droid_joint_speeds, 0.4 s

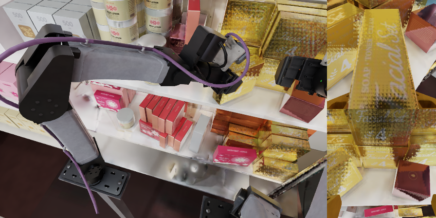R joints -19 52 65 -47 -15 -10, 275 -269 204, 85 -2 -53, -2 -100 1, 93. L joints -44 90 64 -3 3 1, 334 -118 105, 59 -65 -48, -73 -68 1, 42. Camera -140 -46 498, 59 18 -78, 29 -96 0

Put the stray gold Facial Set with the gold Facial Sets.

[0.00, 0.00, 0.00, 0.00, 0.00, 0.00, 0.00, 0.00, 0.00, 0.00, 0.01, 0.00, 0.00, 0.77]
